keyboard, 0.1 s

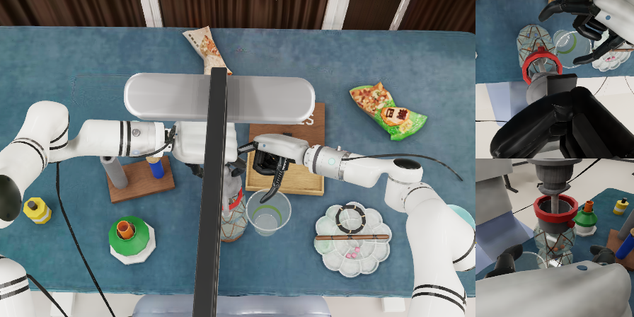R 18 1043 420, -67 42 -62, -68 0 73, 97, tips -2 75 139, -10 161 145, -18 70 92, -34 75 80, -51 77 69. L -25 911 382, 24 94 -26, 97 -22 7, 24, tips -2 98 117, 17 122 145, 20 69 88, 37 74 78, 53 77 69. Camera 1209, 0 91 42, 100 0 0

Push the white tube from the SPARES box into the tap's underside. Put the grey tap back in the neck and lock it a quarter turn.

R> z6 L> f3 x16
